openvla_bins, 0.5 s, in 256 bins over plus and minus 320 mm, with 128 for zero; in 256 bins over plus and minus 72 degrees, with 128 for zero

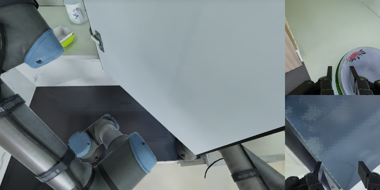R 308 40 895, -29 34 90, -81 -58 -5, 60. L -423 -197 453, -61 0 79, 46 -81 35, 29. Camera 975, 2 -49 -87

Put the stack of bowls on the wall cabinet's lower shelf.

128 128 128 128 128 128 176 132 126 120 128 128 128 85
